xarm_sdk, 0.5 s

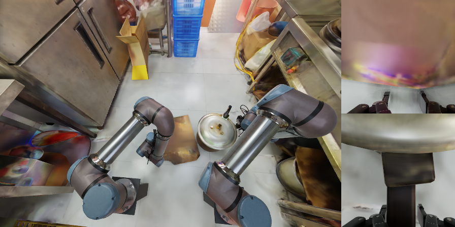R 557 -558 172, 1 -2 -100, 95 32 0, 50. L 367 196 15, 0 -1 -100, -95 -31 0, 49. Camera 91 1 1217, 48 6 -88, 7 -100 -3
right.set_servo_cartesian([557.0, -557.8, 171.5, -179.9, 1.2, 108.6])
right.set_gripper_position(488)
left.set_servo_cartesian([366.7, 195.9, 15.1, -179.9, -0.4, -71.8])
left.set_gripper_position(473)

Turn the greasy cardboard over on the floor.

right.set_servo_cartesian([557.2, -557.7, 171.5, -180.0, 1.2, 108.6])
right.set_gripper_position(110)
left.set_servo_cartesian([371.8, 175.7, 11.2, -180.0, -0.4, -71.8])
left.set_gripper_position(467)
